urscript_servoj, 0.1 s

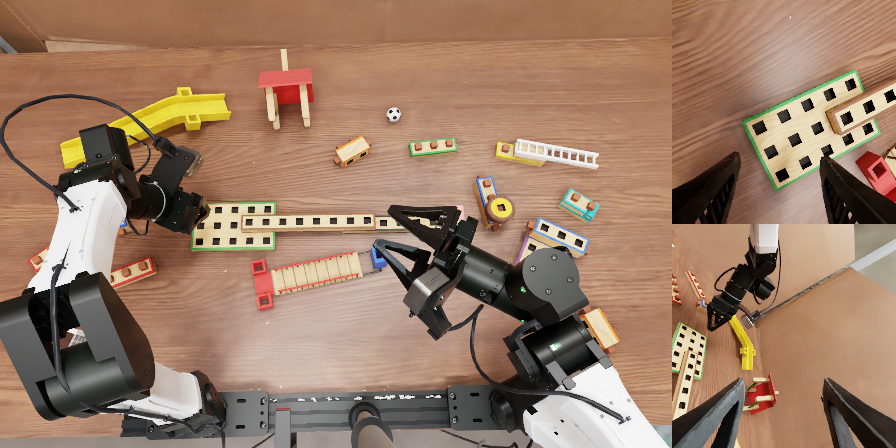R joints 26 41 27 14 -35 -60, 219 -37 311, 49 87 2, 42 -26 87, 53. L joints 16 97 66 -47 22 40, 347 286 94, 28 -31 -91, -46 -88 16, 58. Camera 27 32 872, 34 0 -94, -2 -100 -1
servoj([0.4500, 0.7233, 0.4727, 0.2430, -0.6060, -1.0393]) # right
rq_move(105) # right
servoj([0.2825, 1.6986, 1.1504, -0.8181, 0.3797, 0.6921]) # left
rq_move(91) # left

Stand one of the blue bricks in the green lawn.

rq_move(103) # right
servoj([0.4458, 1.7072, 1.2085, -0.8313, 0.1958, 0.4137]) # left
rq_move(90) # left
